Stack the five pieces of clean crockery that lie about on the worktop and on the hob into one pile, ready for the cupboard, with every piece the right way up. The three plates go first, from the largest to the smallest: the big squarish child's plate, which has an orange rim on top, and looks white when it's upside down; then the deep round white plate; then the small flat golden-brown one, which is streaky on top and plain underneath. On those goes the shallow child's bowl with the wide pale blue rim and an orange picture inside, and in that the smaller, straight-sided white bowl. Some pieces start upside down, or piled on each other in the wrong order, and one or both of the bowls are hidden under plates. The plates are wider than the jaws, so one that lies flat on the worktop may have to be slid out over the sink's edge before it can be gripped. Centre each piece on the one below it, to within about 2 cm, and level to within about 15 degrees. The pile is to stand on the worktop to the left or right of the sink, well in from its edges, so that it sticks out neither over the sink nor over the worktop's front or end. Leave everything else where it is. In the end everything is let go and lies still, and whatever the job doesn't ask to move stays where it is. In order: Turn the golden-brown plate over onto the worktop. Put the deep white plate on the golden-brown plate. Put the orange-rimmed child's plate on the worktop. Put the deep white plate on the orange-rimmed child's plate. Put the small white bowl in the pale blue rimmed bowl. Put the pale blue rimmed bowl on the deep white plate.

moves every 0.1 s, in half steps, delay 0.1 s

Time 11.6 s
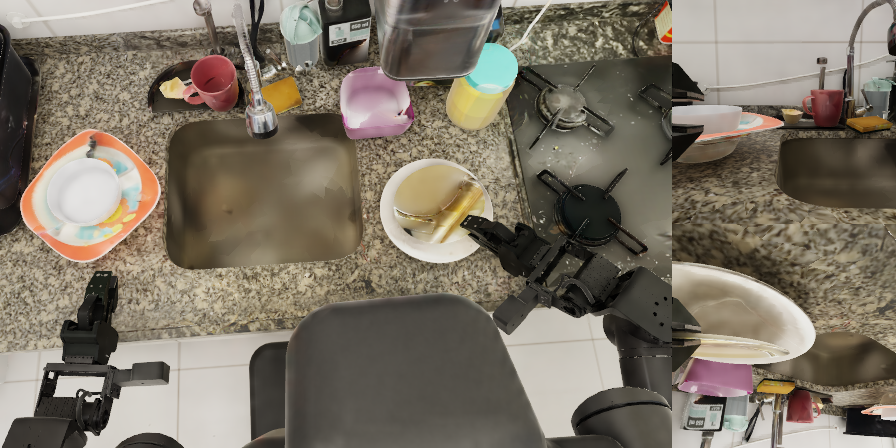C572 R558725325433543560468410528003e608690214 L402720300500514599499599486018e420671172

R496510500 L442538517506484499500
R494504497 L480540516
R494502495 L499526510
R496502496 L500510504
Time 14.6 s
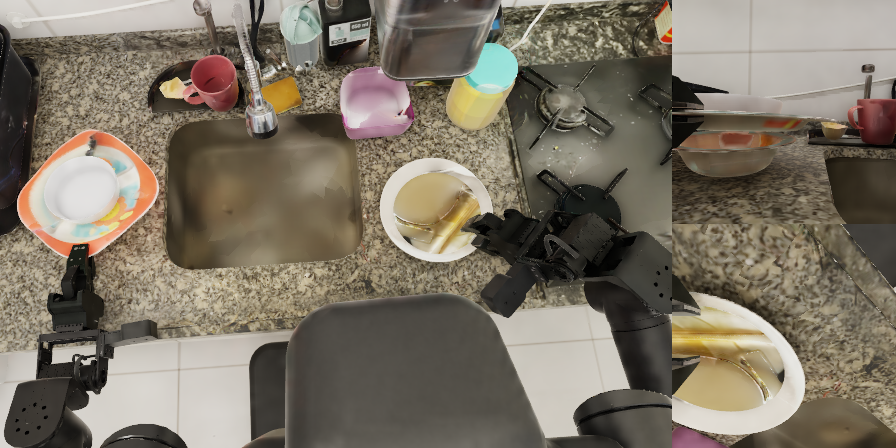C572 R562725320455580538439441552030e613688222 L391723313490504599500600496002e419682185

R545530468533504537491 L500492502
R539540471520504528491e487492447 L500494502
R532528483511504517500e494494473
R517512493505502507500
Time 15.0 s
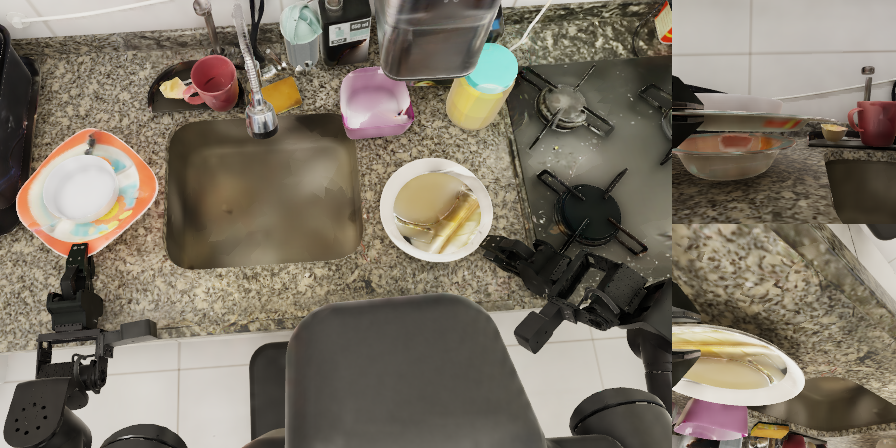C572 R568727314439559553455419538020e612686209 L391722313490503599500600497002e419682185

R512508499
R506500503
R506500503
R506500503
R506500503
hold
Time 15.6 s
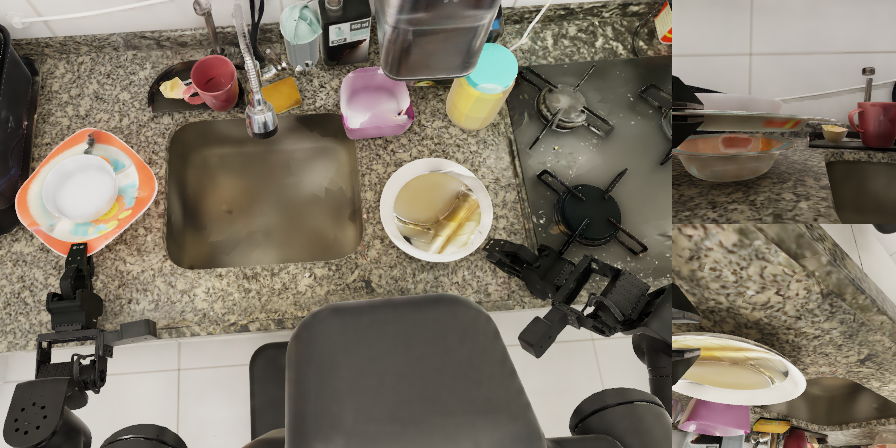C572 R569729314438557554457418538019e612686208 L391722313490503599500600497002e419682185

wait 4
R493506507 L514498497500504500498
R487512515 L529496495500508500498
R476516520 L561492487500520500498
R472520522 L586490482502530500498
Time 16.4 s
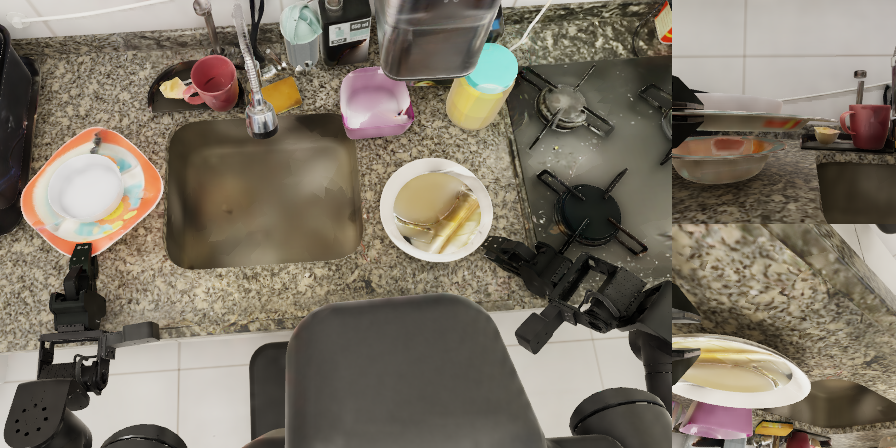C572 R568730316439558554457418538019e611687209 L395721313494502600500600498002e418681184

R474518518 L602490479502534500498
R477514514 L606492481500534500498
R485508509500500500481 L610494486500534498498
R492502503500500502481 L609494490500534498498
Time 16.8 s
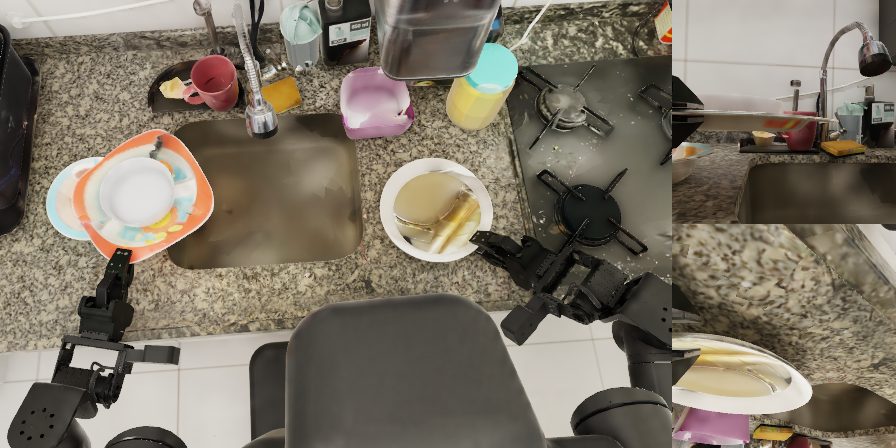C572 R564734319439558554457418538015e609689213 L415718310518500598500600500002e415677182

R496494500500498502491 L611498496500534500498
R496486500 L612500502500534500498
R496474500 L614502508500532500498
R496466502 L613504512500532500498
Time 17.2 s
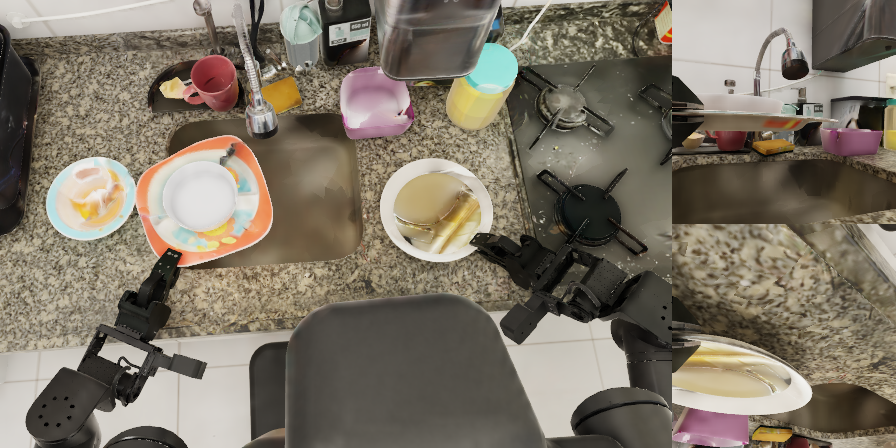C572 R564733319439559553456419539004e610689213 L436718309540500592500600500002e412677185

R496464504 L609502512500532498498
R493468505 L601502513500530500498
R494478503 L573506511500522500498
R494484503 L550504506500514500498
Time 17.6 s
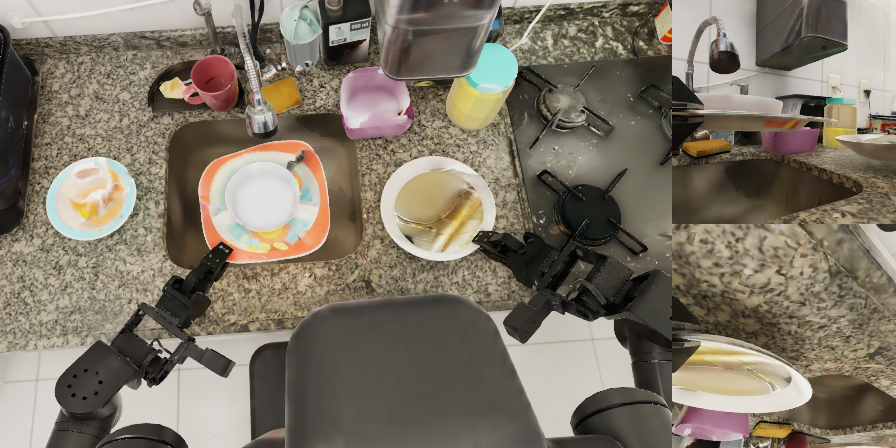C572 R564730319439559553456419539004e610688213 L457718312558500581500600500002e411681193

R496486504 L522504502498506500498
R494486503 L510504499
R494486503 L502504498
R496490502 L502504498e492494503
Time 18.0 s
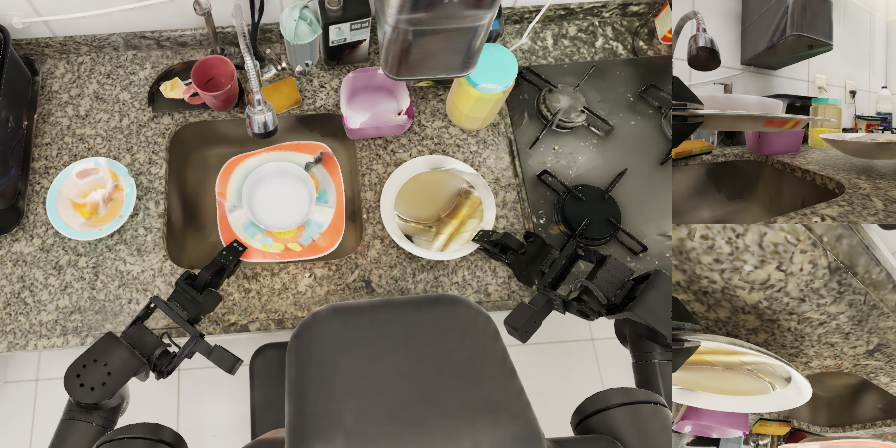C572 R564729319438558553456419538004e611688213 L461718312562500579500600500002e410682195

R498494502 L502504498
L502502498
hold
hold
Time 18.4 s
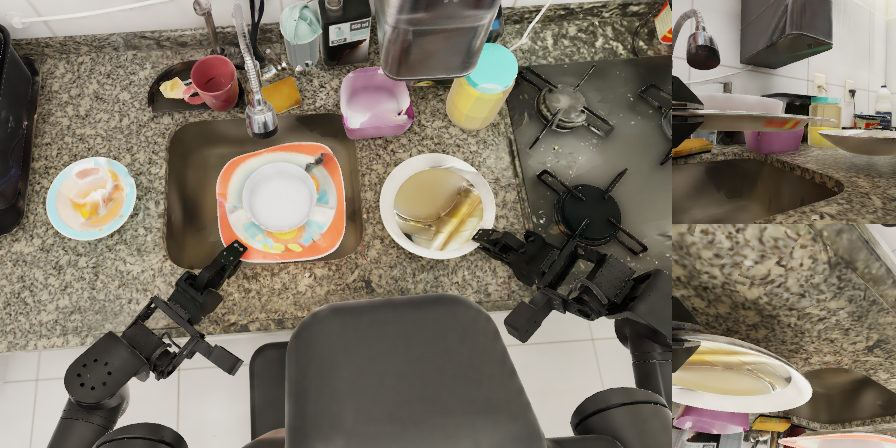C572 R564728319438558553457418538004e611688212 L461719312562500579500600500002e410682196

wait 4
R508488499500502500497 L516502503500504502498
R518478498500504500497 L532502507500508502498
R542456498502508500497 L563502514500516502498
R561440495502510500497 L585504520498522504498
R579440493502514498497 L596504523498524504498
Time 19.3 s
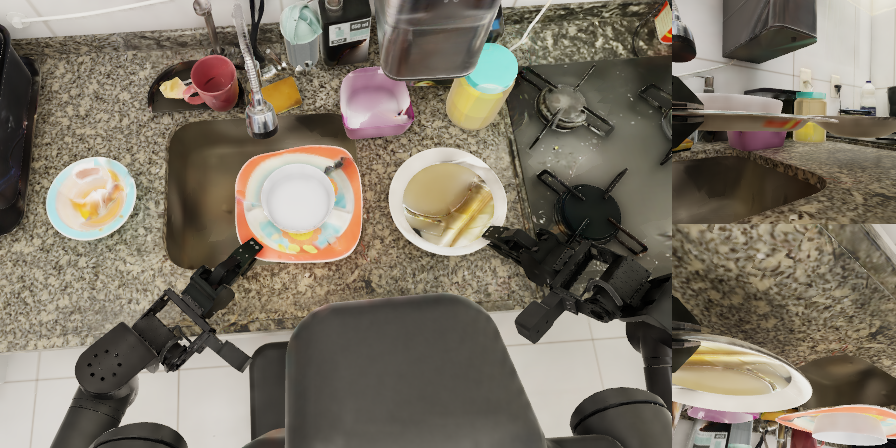C572 R570719319439555557460417539004e613685209 L473720314570503572498600498002e411685202

R589452490500514498497 L598502527500526504498
R600472487498514498497 L602502525498526502498
R606486487498514498497 L600500527498524502498
R610498488498516498497 L600502527498526504498
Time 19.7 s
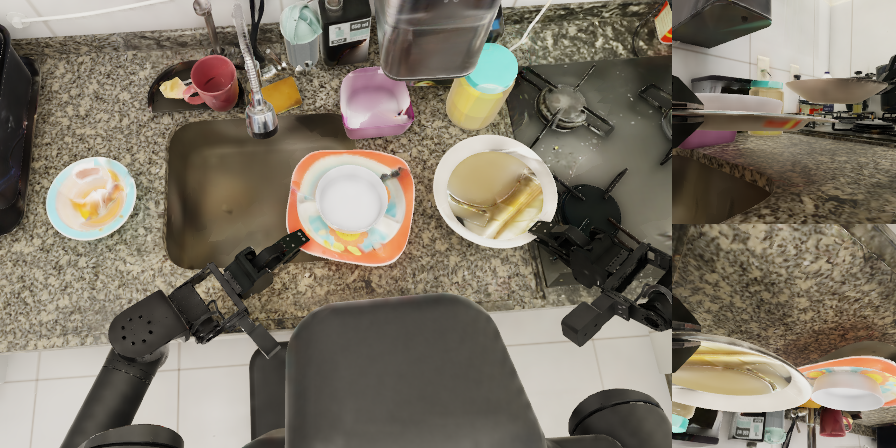C572 R586711317444555562463417541004e617680205 L490721318580506560495600496002e414691214

R610500488498514498497 L600502527500526504498
R606502487498514498497e527466490 L602500529500524504498
R603502489498514498497 L602502525498526504498
R577502489498510498497 L602500525498526504498
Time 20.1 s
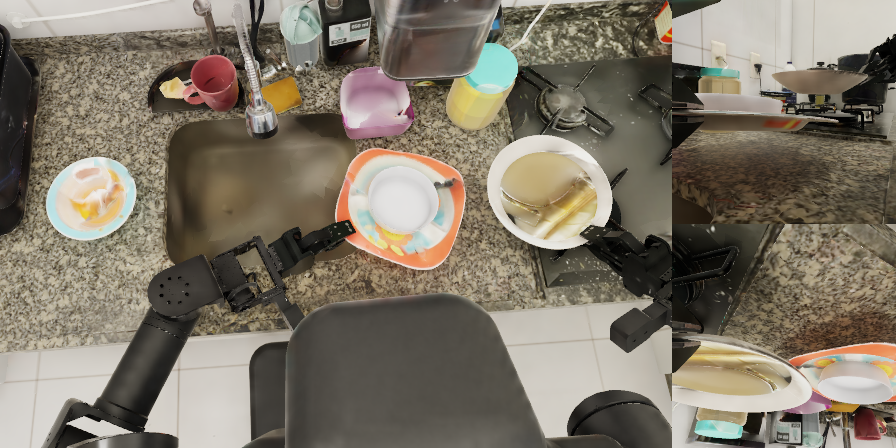C572 R606710315451555567467417545004e621675203 L511723322589510544491599495002e422696230

R555502493498508500497 L600502529498526504498
R524500496 L574518523500518502498
R512502499 L549536516500512502498
R504502498 L522536506
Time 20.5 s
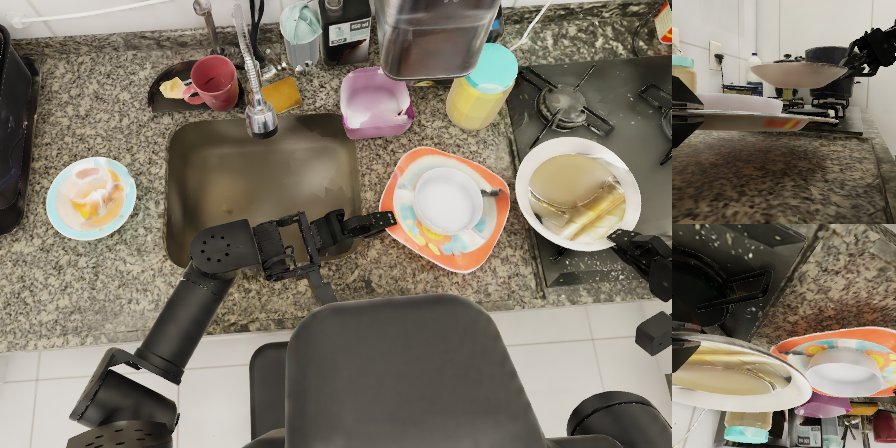C572 R615711314454556569469417547004e623673203 L527726326595513530488599496002e432697245

R504502498 L510520503
L502508504
R504502498
hold
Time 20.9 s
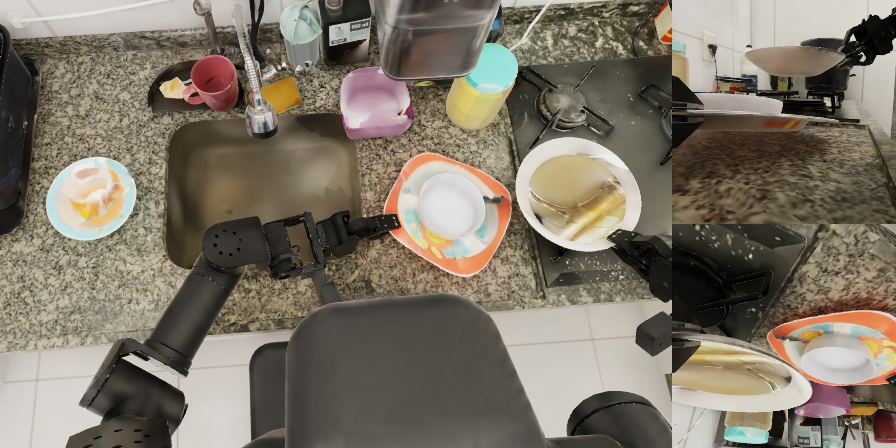C572 R615711314454556569469417547004e623673203 L529730326595514528487599495002e434696249

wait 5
L500498500500500504514
L500494500497500508507
L500490500497500510509
L498494500497498510500
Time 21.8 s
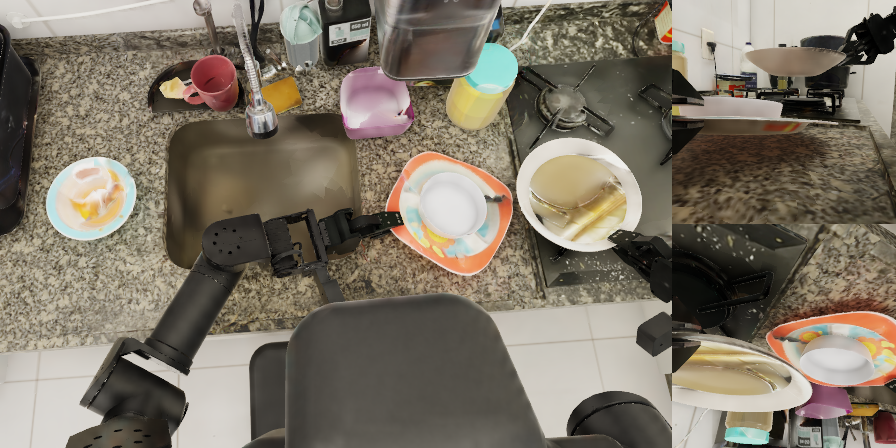C572 R615711314454556569469417547004e623672203 L530728326595517528484598494010e434696249

L498498500499498506500
L496504500
L496514500497500512500
L498520500494502522500
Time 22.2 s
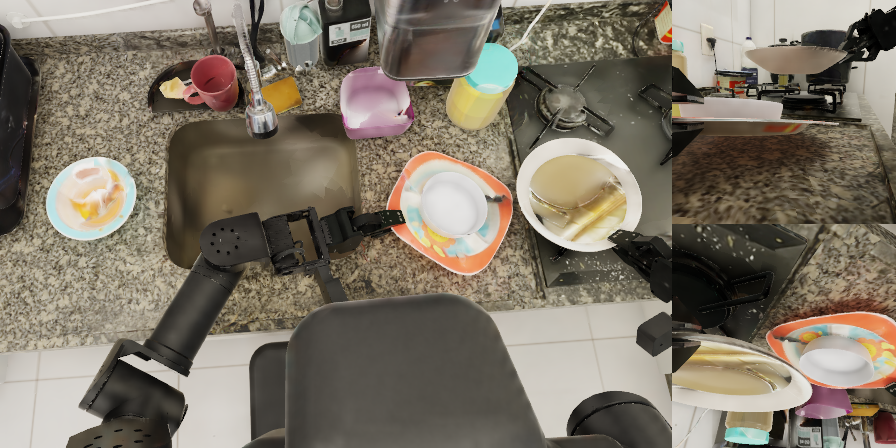C572 R615711314454556569469417547004e623672203 L530729326593522528479598493013e434696248

L500524500491502533506
L502528500490502541506
L504524498490502541507
L502520498488502541500e504490526
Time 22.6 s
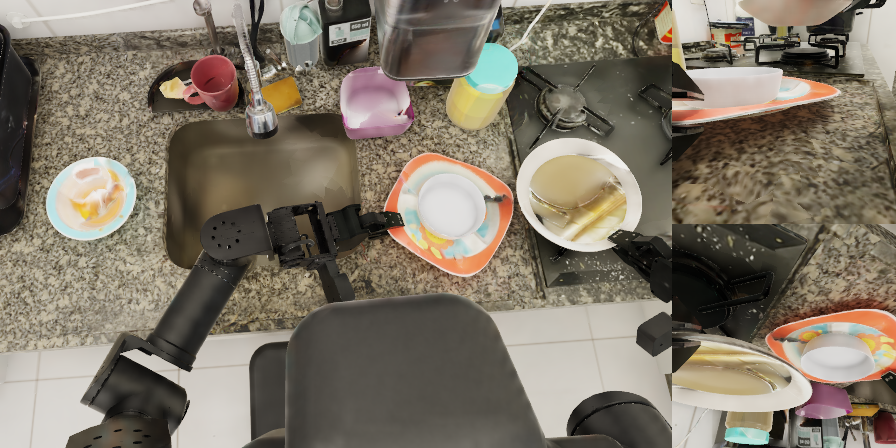C572 R615711314454556569469417547004e623672203 L530735327584549525453587486020e435696251

L496510498488502539500e501488528
L490506495490502541500
L484504495491502537500
L487500493491502533500
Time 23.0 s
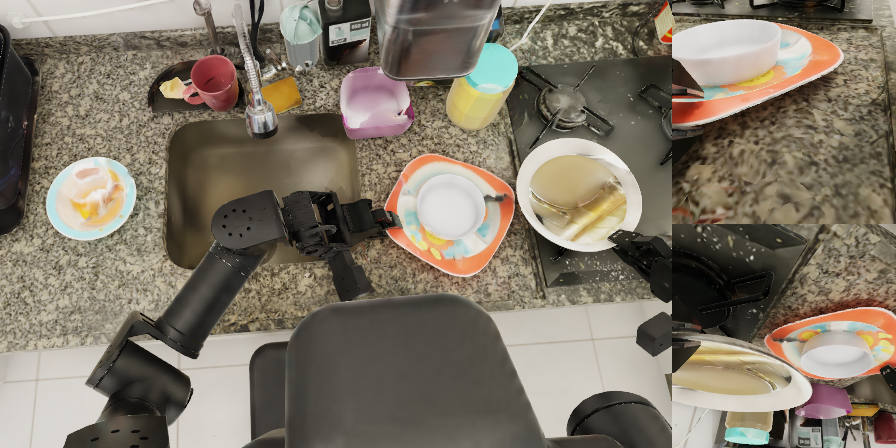C572 R615711314454556569469417547004e623672203 L528737326569570520433572480022e436694255

L474496494494500526500
L473486490497500514500
L482464494494496518500e491490513
L498442500492492525500e509488529
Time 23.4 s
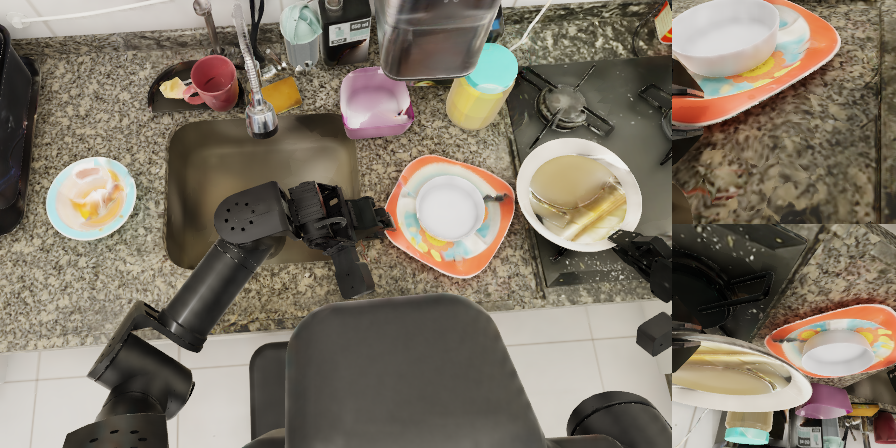C572 R615711314454556569469417547004e623672203 L524735325557581516423559476022e438693258

L546452506491490531500
L581478511489484535500
L574494505490488527500
L544496502494492518500e538474544
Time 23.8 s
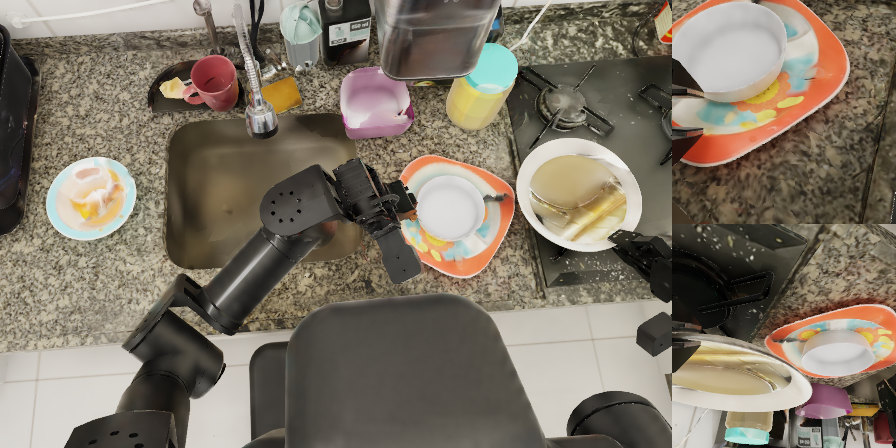C572 R615711314454556569469417547004e623672203 L534727327537592515415540465022e448691265

L512504503497494510500e501480528
L498504500499500506500
L490508499
L492506499
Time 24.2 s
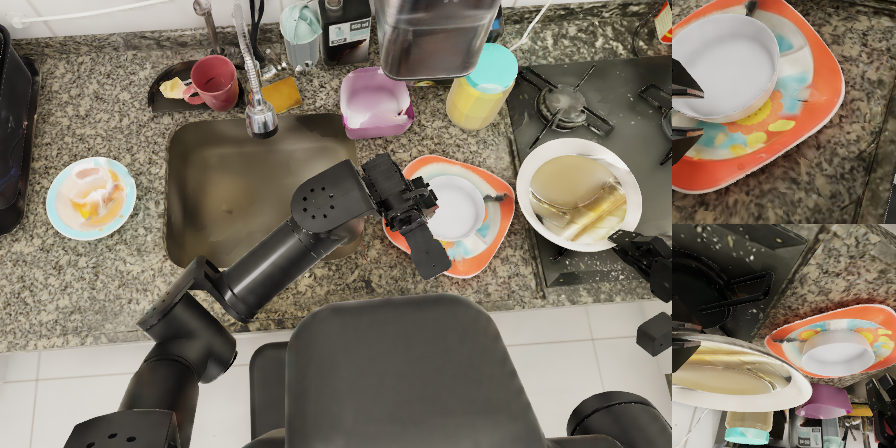C572 R615711314454556569469417547004e623672203 L538726327532594514415535462022e453688270

L492506497
L492506497
L494504497
L498502498
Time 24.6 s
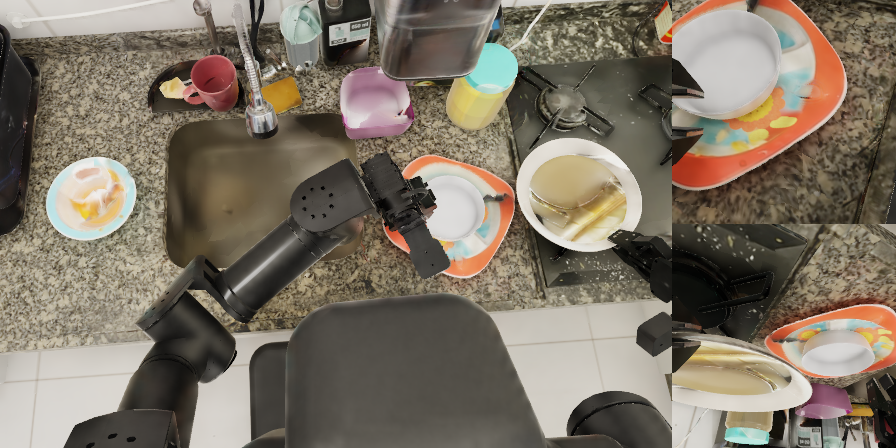C572 R615711314454556569469417547004e623672203 L537727327531594514414534462022e453688270

hold
hold
L504510500
L510518501
L514528503
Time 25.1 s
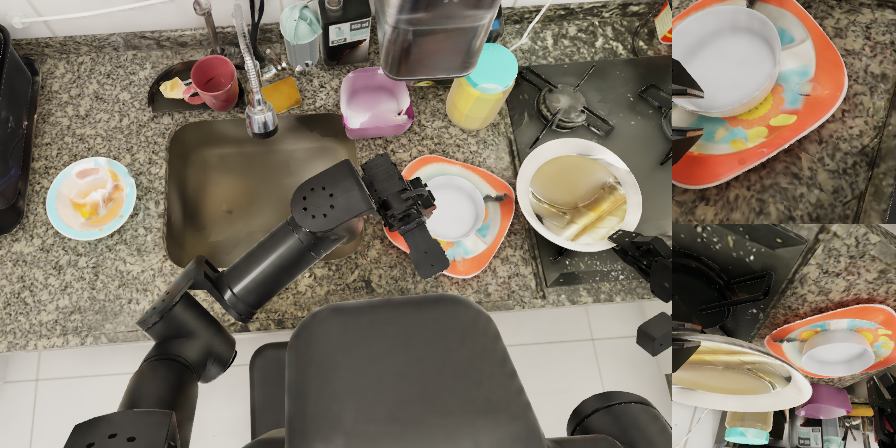C572 R615711314454556569469417547004e623672203 L537728327531594513414534461022e453688270

L518532504e494484518
L514530503e490482523
L503522508
L502512504502500500478
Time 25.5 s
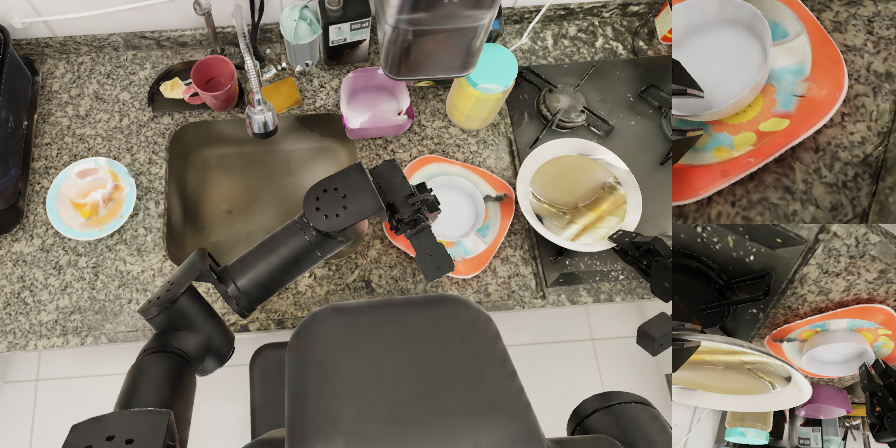C572 R615711314454556569469417547004e623672203 L540735328531594513414534461022e453686272

L502502502502500500478
L502498502502500500488
hold
hold
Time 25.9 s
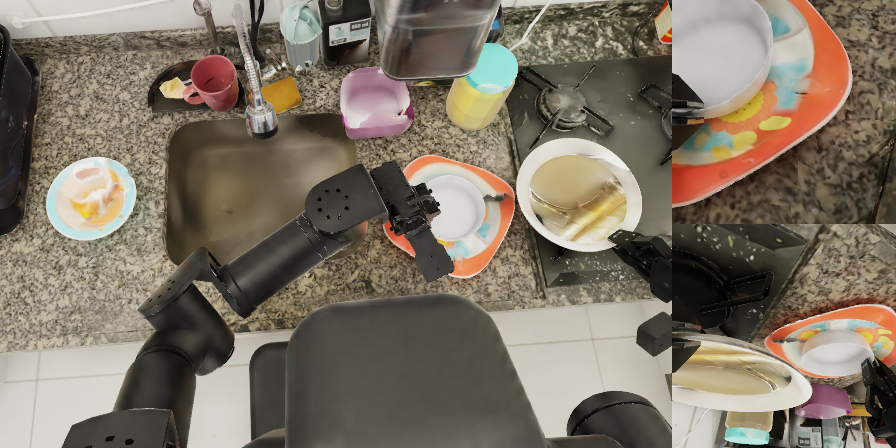C572 R615711314454556569469417547004e623672203 L541735328531594514414534462005e453686273

hold
L500488500500500502496
L500480500498500504496
L504462502497500506496e500474528
L504450504497500508496e501464538
L499456506499502510496
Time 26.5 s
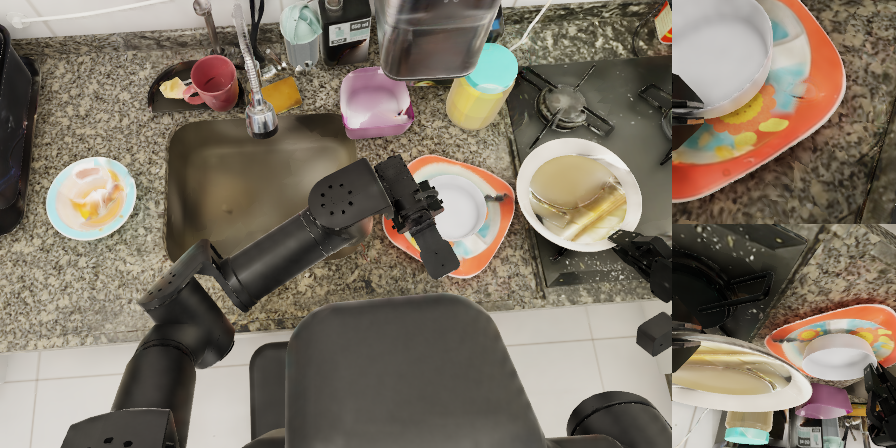C572 R615711314454556569469417547004e623672203 L540731327527595511413530460005e453684275

L500470504499502506496
L504482502
L504492502e497488512
L504496500e497490510
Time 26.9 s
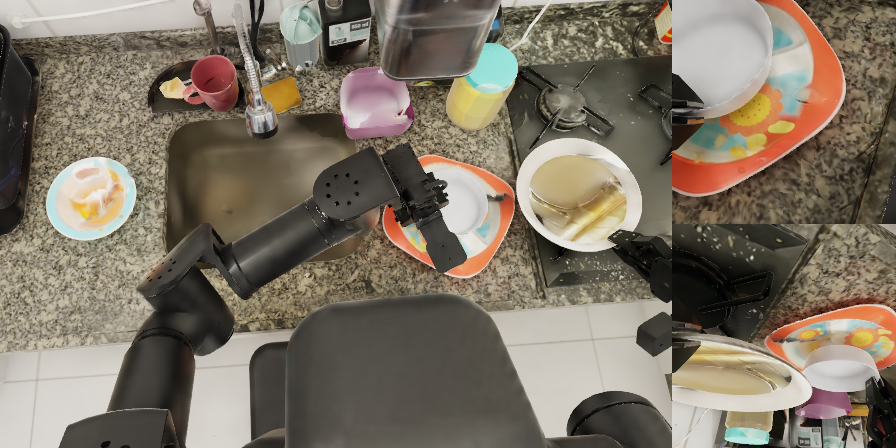C572 R615711314454556569469417547004e623672203 L540726328524597510412526461005e453680278

L498496502
L500498502
hold
hold
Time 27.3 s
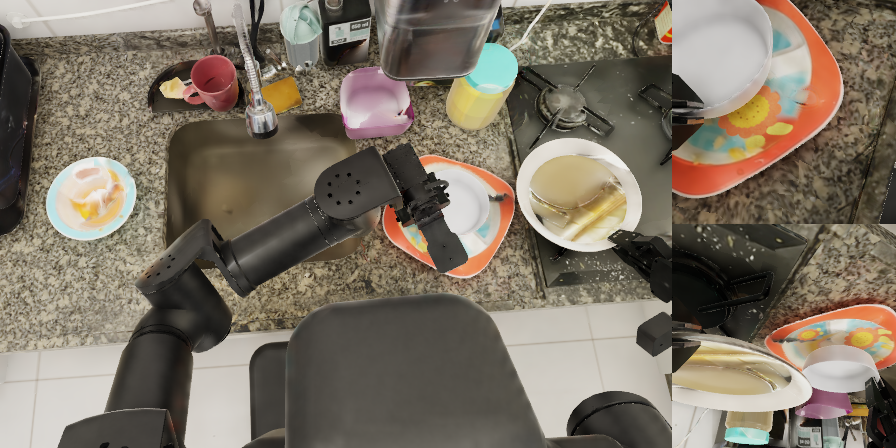C572 R615711314454556569469417547004e623672203 L540726328524597511412526461005e452679279

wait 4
L486498497500498500496
L470496493500496500496
L433496484500490500496
L408494478500486498496e404508473
L380490471500482496496e379504457
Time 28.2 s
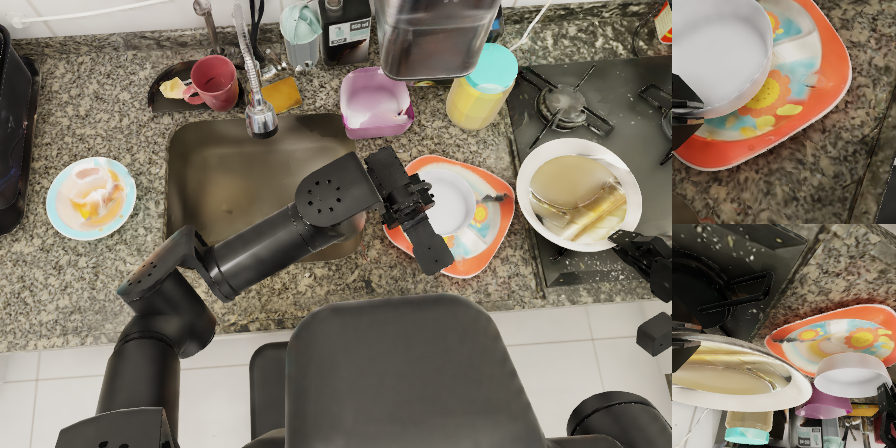C572 R615711314454556569469417547004e623672203 L531724326524596512414527457005e444681276

L364486466504480498496
L357488461502478496496
L359488461502480496496
L356488467502478496496
